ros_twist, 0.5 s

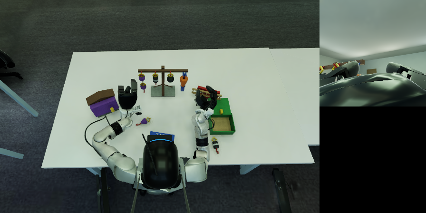R 390 -211 217, 70 32 63, 44 -90 -3, 42, tips -30 62 129, -31 112 124, -56 44 53. L 413 142 237, 98 -9 -15, 9 -48 87, 47, tips 27 55 123, 31 114 125, 53 41 49. Camera -126 -10 995, 48 1 -88, 0 -100 -2

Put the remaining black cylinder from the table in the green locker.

right_twist: {linear: {x: -0.070, y: -0.103, z: -0.034}, angular: {x: -0.61, y: 0.07, z: -0.37}}
right_gripper: {position: 0.045}
right_thumb: {thumb_x: 0.000, thumb_y: 0.000, thumb_z: 0.000}
right_index: {index_x: 0.000, index_y: 0.000, index_z: 0.000}
right_middle: {middle_x: 0.000, middle_y: 0.000, middle_z: 0.000}
left_twist: {linear: {x: 0.000, y: 0.000, z: 0.000}, angular: {x: 0.00, y: 0.00, z: 0.00}}
left_gripper: {position: 0.045}
left_thumb: {thumb_x: 0.000, thumb_y: 0.000, thumb_z: 0.000}
left_index: {index_x: 0.000, index_y: 0.000, index_z: 0.000}
left_middle: {middle_x: 0.000, middle_y: 0.000, middle_z: 0.000}
